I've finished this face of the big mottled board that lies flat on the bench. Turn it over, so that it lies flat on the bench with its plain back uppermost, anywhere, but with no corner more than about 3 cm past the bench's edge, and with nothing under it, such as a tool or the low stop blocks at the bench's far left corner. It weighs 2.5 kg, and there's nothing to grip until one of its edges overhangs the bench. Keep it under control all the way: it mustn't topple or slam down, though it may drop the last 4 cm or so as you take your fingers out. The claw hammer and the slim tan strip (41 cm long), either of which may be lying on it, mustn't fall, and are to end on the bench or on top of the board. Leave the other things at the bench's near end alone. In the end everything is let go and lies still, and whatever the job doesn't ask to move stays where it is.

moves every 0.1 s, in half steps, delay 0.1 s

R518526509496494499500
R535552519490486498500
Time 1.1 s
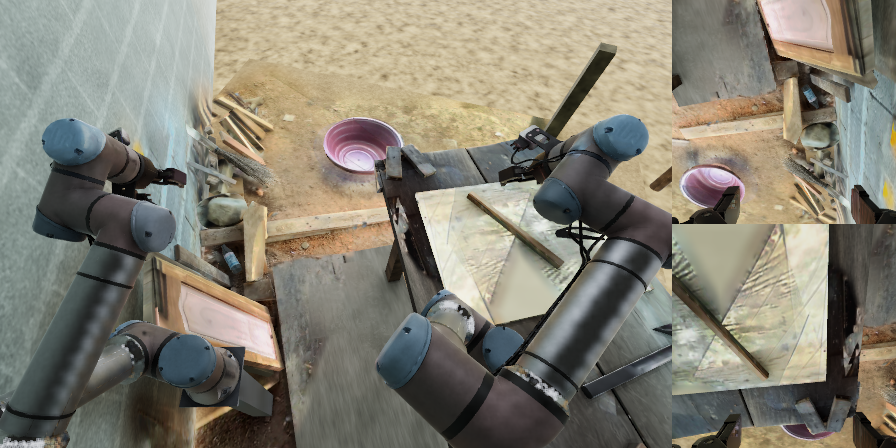C556 R622666396500588547400502497088 L398665390497588547400499497087

R564596536481474493494
R591632551474466492494
R609660560468458489491
R620678566466454489490
R624686570464452487491
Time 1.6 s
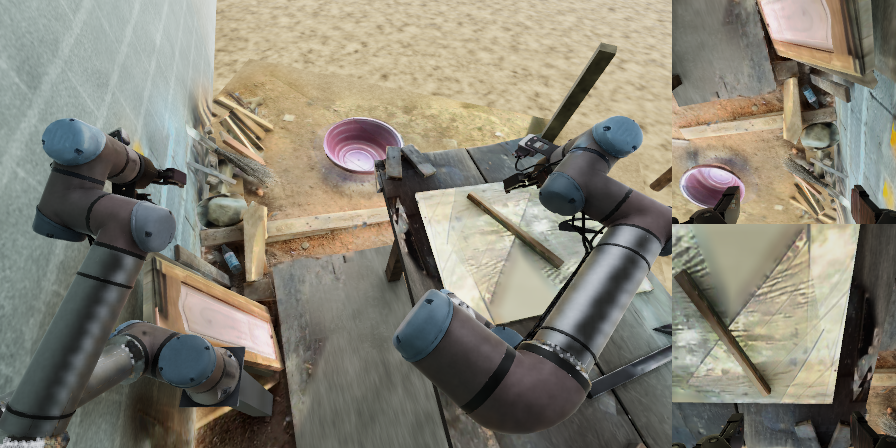C556 R634683402497593536402504481081 L398665390497588547400499497087

R627692571464450487493
R627694571462450488491
R629694571462450488493
R627690571464450487492
R627688571464450487493
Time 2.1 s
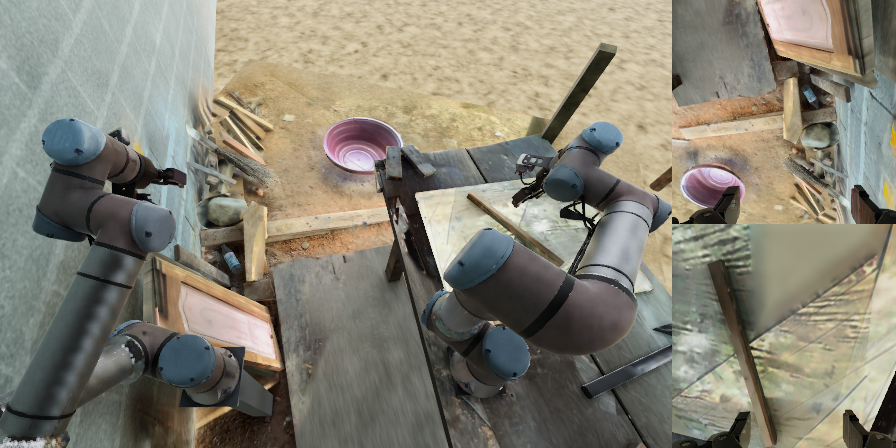C556 R653712413496599516411504455073 L398665390497588547400499497087

R609662562468456489493
R593638552474464490495
R562594535481474495500
R540560522489484496500
R522532513494492499500
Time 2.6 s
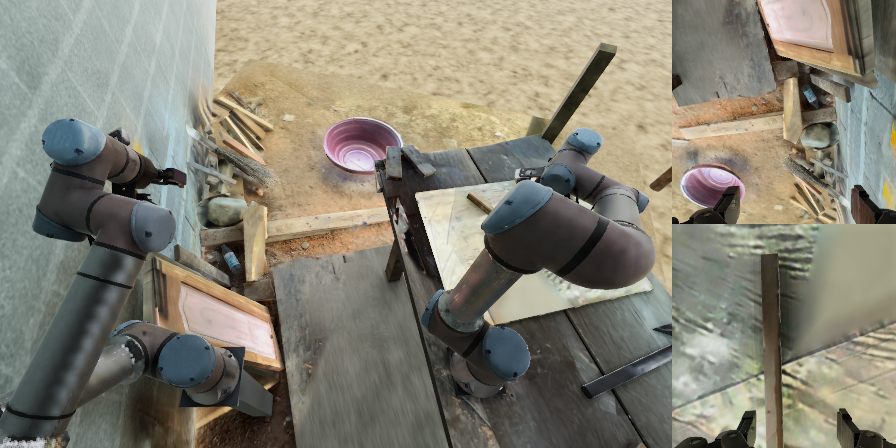C556 R666731420499600502420501439066 L398665390497588547400499497087

R511516508
R505506505
R503502504
hold
hold
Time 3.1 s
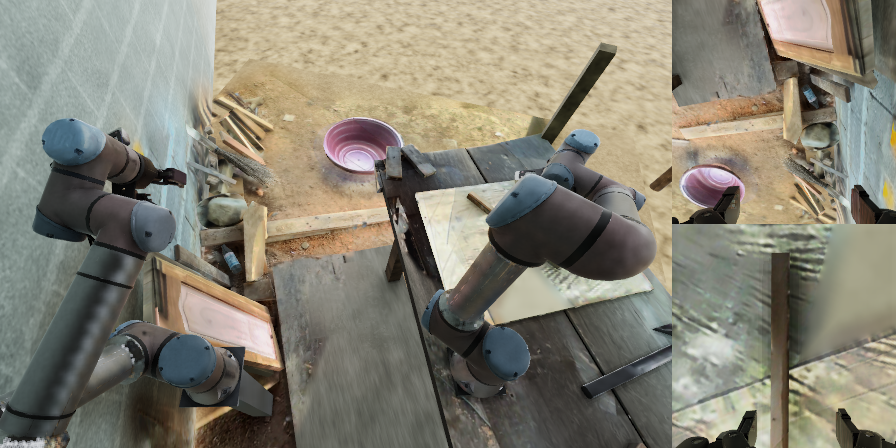C556 R668734422500600500422499437066 L398665390497588547400499497087

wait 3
R503528504
R506556511
R509602519
R512636522500500498500
R509654521
R508662515
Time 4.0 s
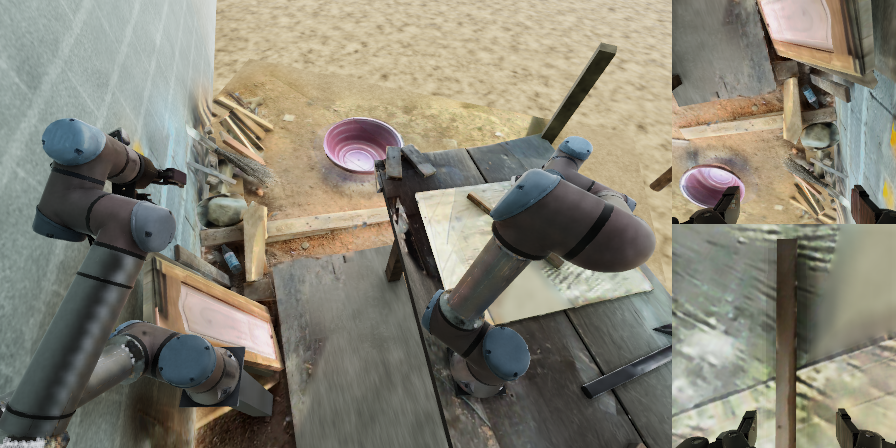C556 R670747424500600500422500437066 L398665390497588547400499497087

R504640510500500500492
R501614504500500500492
R500576500500500500460
R500546500500500500460
R500524498500500500460
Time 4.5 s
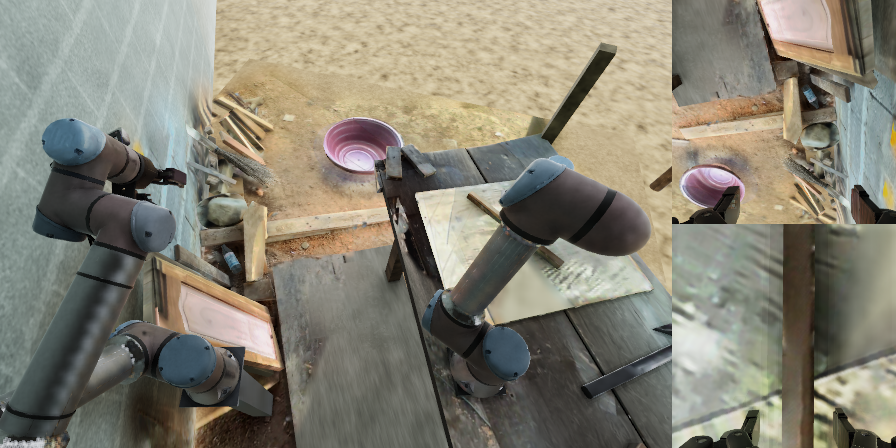C556 R671763426500600500422500437059 L398665390497588547400499497087

R500510498500500500460
R498502498500500500460
R498498498500500500468
R498496498500500500473
R498492498500500500473
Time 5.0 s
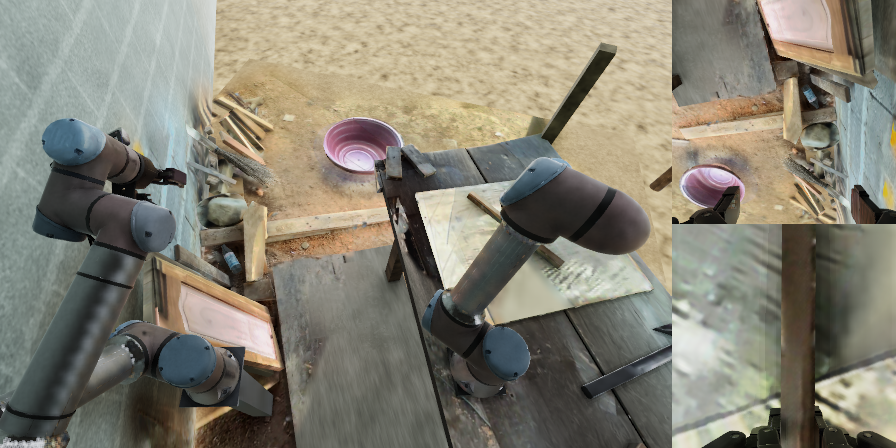C556 R671765426501600500422500437027 L398665390497588547400499497087

R498464498500500500473
R500438498
R500418500
R502408502
R502428500
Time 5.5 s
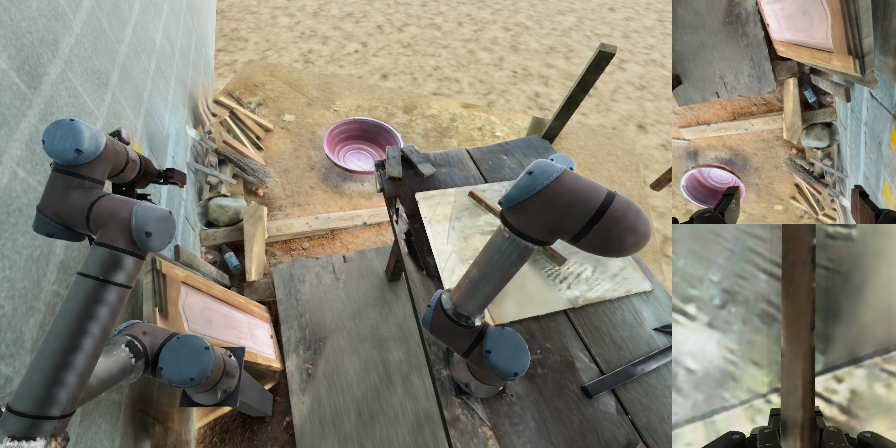C556 R670758425500600500422500437027 L398665390497588547400499497087

R500450500
R500470500
R500484500
R500490500
R500494500
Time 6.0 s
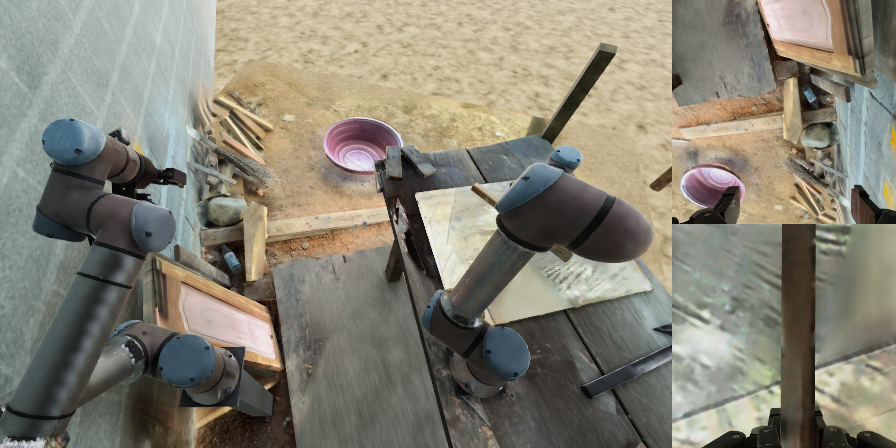C556 R670752425500600500422500437027 L398665390497588547400499497087

R500496500
hold
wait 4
R510500476500514500490
R519498453500530500490
R536496409500558500490
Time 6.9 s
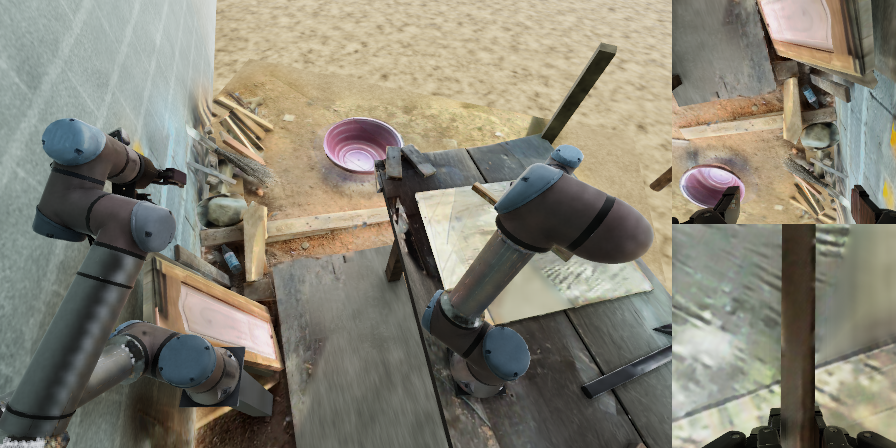C556 R671751424501600500421500439027 L398665390497588547400499497087

R549494375500580500490
R557492347500598500490
R563490332500608500490
R566490324500614500490
R565490322502616500490
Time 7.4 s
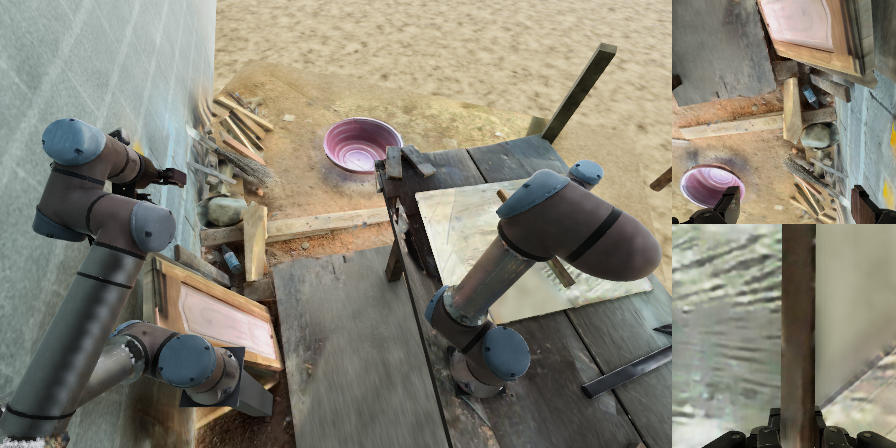C556 R678750407501600500403501475027 L398665390497588547400499497087

R567492319502616500490
R567492319502616500490
R567492318500618502490
R565490318500618502490
R565490318500618502490
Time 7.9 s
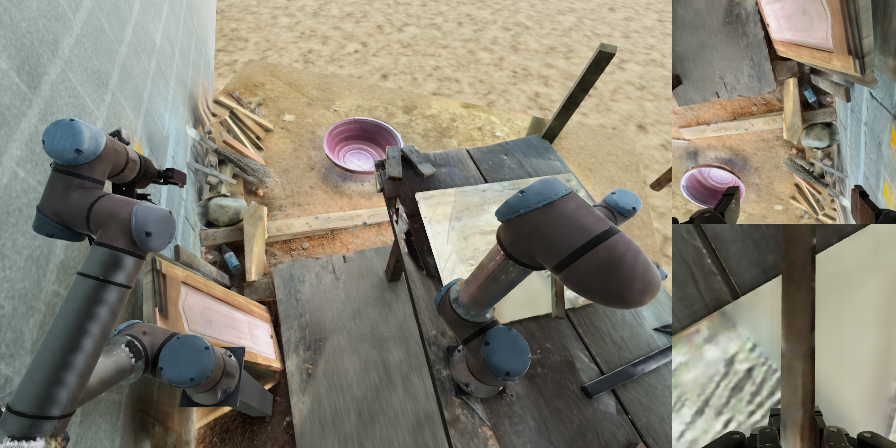C556 R689749380501600500406501535027 L398665390497588547400499497087

R565490318500618502490
R567492309500616500490
R570492301500614500490
R574496290500600500490
R577498281500588500490
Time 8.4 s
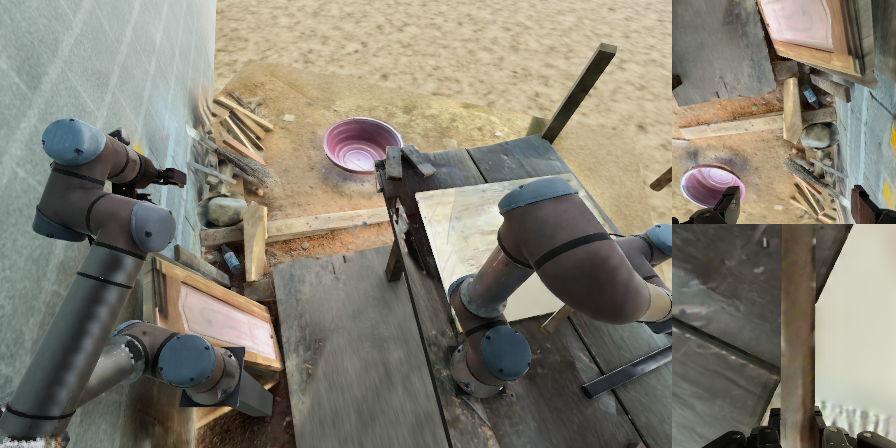C556 R701747348501600500449500586027 L398665390497588547400499497087

R579502277500564502490
R580504275500546502490
R580506273500528502490
R582508273500516500490
R582514273500508500490
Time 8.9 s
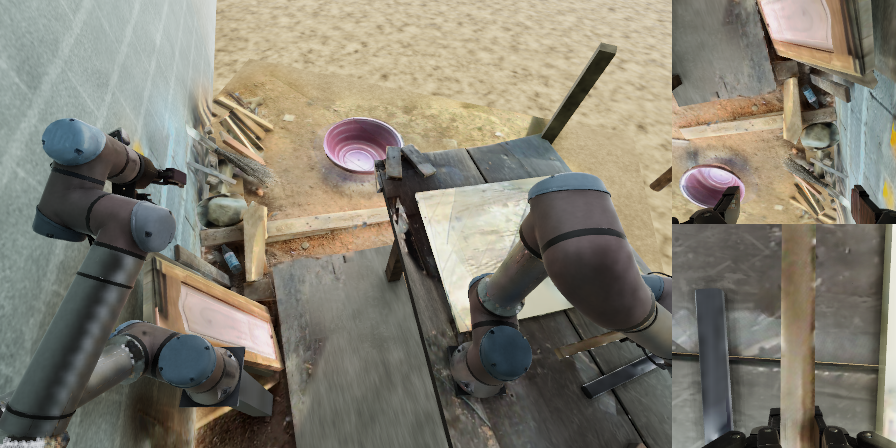C556 R712747318500600500473500596027 L398665390497588547400499497087

R582518273
R575548294
R566578316
R548608365
R532628408
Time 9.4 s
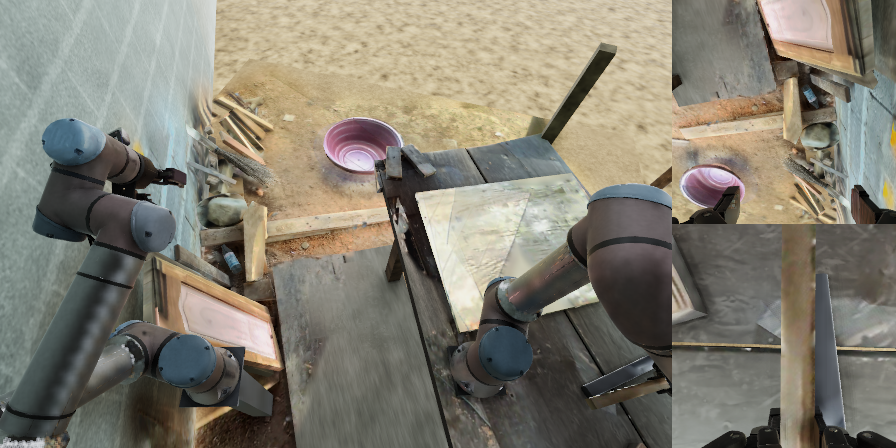C556 R724752287500600500476500597027 L398665390497588547400499497087

R518614445
R508598470
R500566486
R499542494
R497524496500500502524
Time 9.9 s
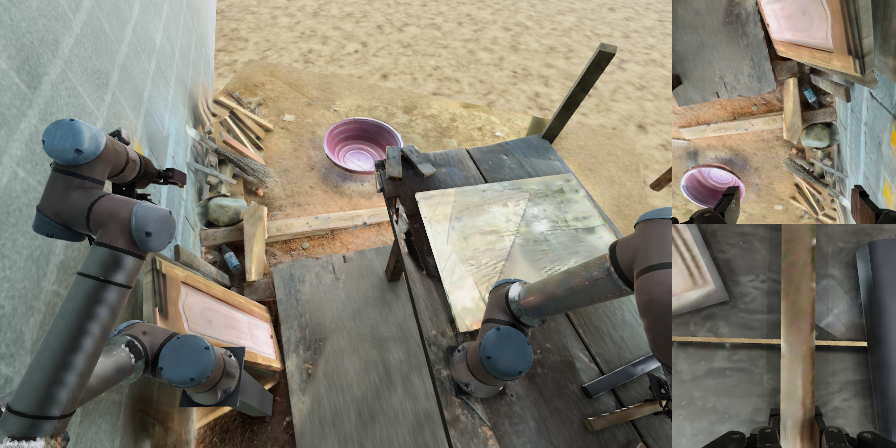C556 R727767278501600500476501597027 L398665390497588547400499497087

R498514498500500502524
R498508498500500500524
R498506498500500500524
R498504498500500500522
R498502500502500500506
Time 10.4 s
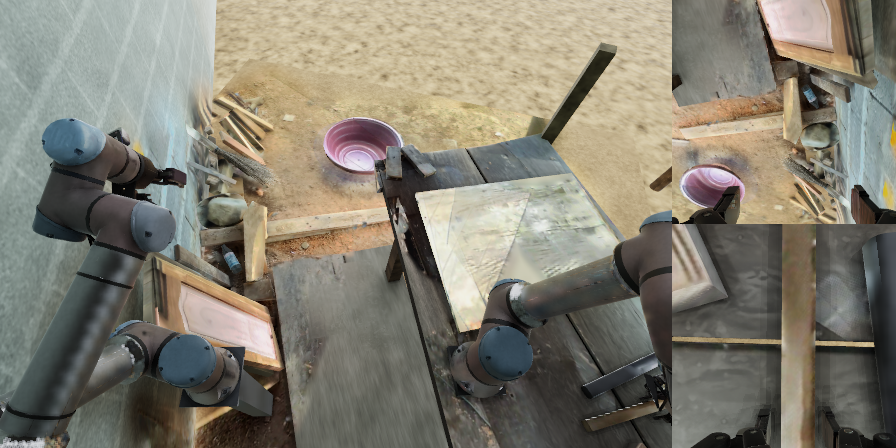C556 R727769278500600500476501597047 L398665390497588547400499497087

hold
hold
hold
hold
hold
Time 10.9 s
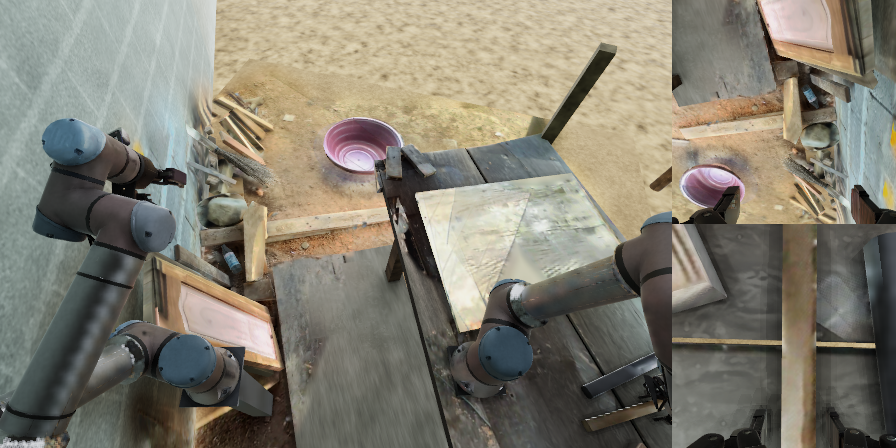C556 R727769278500600500476500597051 L398665390497588547400499497087

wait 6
R500468500
R500436500
R505388519
R512350541
R527362593498502500505
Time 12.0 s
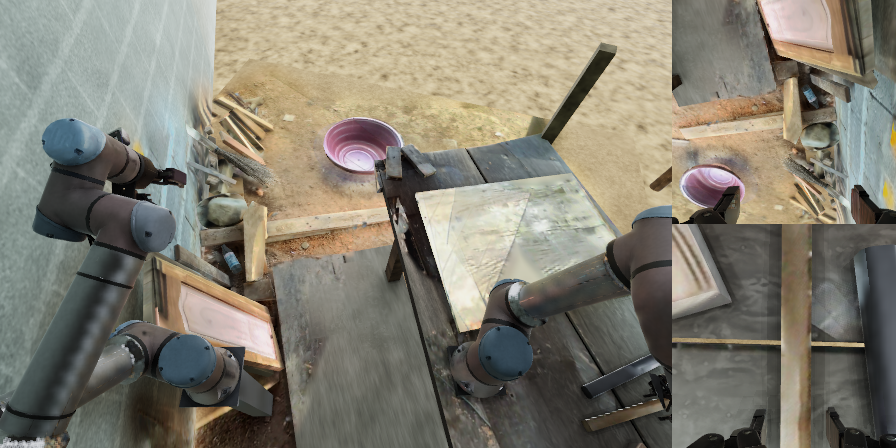C556 R727762278500600500476500597051 L398665390497588547400499497087

R540388639498502500505
R550428680498504500508
R558460705500504500508
R563482719500504502509
R564496727500504502507
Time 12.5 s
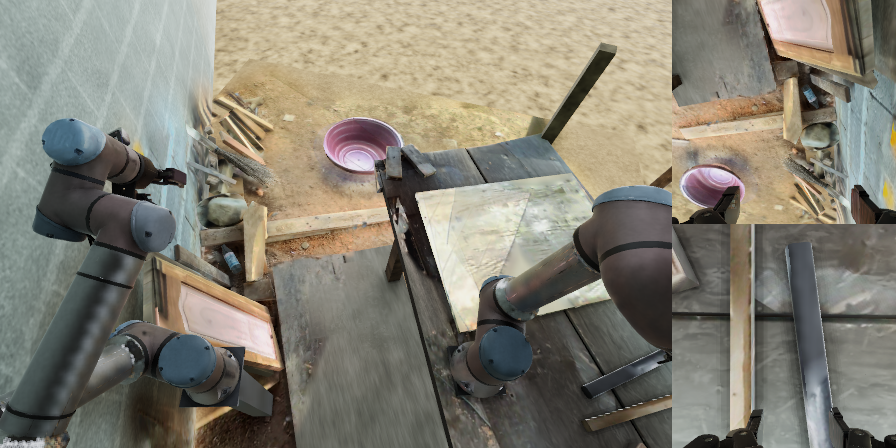C556 R734746302501600500478501597057 L398665390497588547400499497087

R564502731500504502509
R565506733500504502507
R565506733500504500509
R565508733500504500507
R565508733500504500509
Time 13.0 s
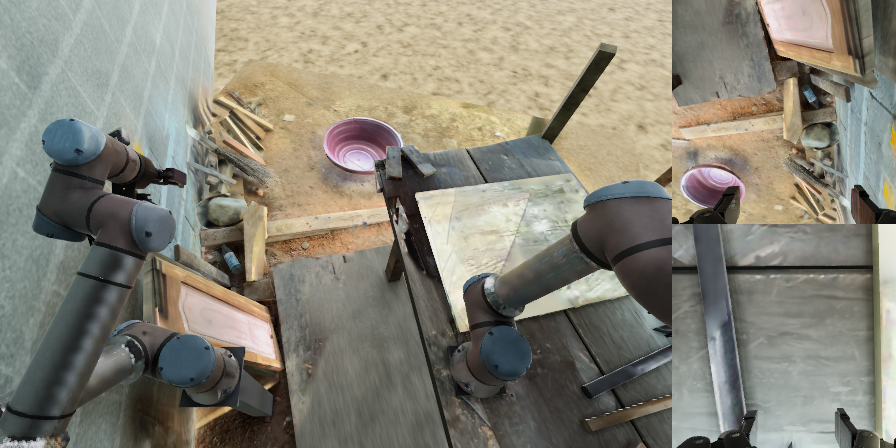C556 R744746333500600500479500598065 L398665390497588547400499497087

R565508733500504502507
R563508733500504502509
R563508735500504502507
R563508733500504502509
R563510733500504500507
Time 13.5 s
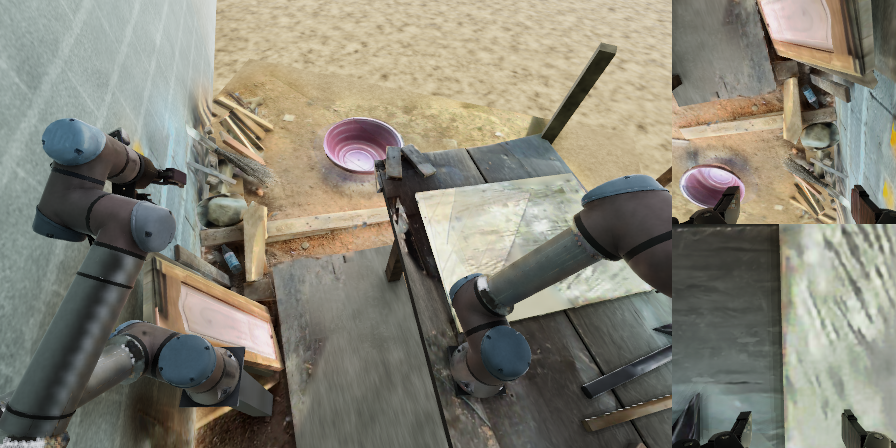C556 R755747371500600500482500598075 L398665390497588547400499497087

R563510733500504500508
R563510733500504500507
R562524725500504500508
R558540718500504502506
R550570693500502502506
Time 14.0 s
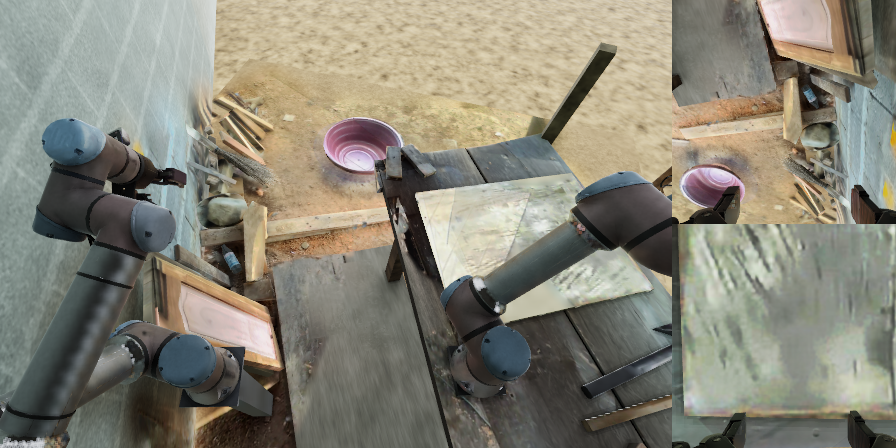C556 R764748402500600500484500599082 L398665390497588547400499497087

R545598669
R532608629
R523612596
R514586561
R508560535
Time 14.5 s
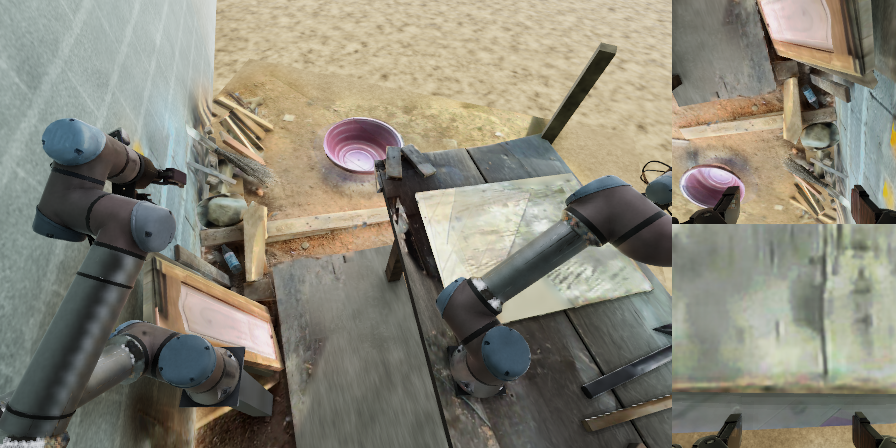C556 R771762426499600500484500599087 L398665390497588547400499497087

R503536520
R502520510
R499512506
R498510502
R498506502
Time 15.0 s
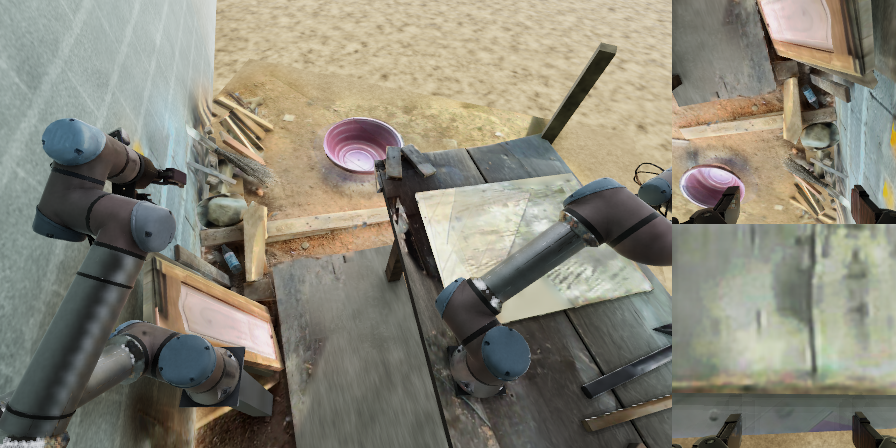C556 R772765429499600500484500599087 L398665390497588547400499497087

R500504500
hold
hold
hold
hold
